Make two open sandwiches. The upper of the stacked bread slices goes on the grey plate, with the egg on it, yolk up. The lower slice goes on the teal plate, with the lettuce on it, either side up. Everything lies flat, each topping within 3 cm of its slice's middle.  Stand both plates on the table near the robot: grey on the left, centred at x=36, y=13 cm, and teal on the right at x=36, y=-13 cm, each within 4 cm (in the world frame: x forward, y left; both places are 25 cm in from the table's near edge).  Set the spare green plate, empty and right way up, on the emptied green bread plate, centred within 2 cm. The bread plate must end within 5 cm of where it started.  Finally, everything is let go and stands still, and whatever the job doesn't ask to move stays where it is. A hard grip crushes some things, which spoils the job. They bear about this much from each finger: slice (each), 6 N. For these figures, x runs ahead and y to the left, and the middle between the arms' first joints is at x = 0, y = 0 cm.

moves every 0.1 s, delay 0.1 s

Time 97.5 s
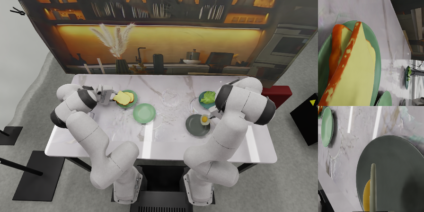C558 R579772393424562482560578514003e578645341 L408777444589543515542410511077e395673355

L497497506505501493500
L497497506504501494500
L497497505504501495500
L497497504504501495500
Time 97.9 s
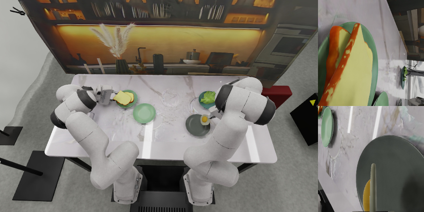C558 R579772393424562482560578514003e578645341 L409777445590540515539408510077e393675355

L497498503504501496500
L497500502503501497500
L498501501
hold
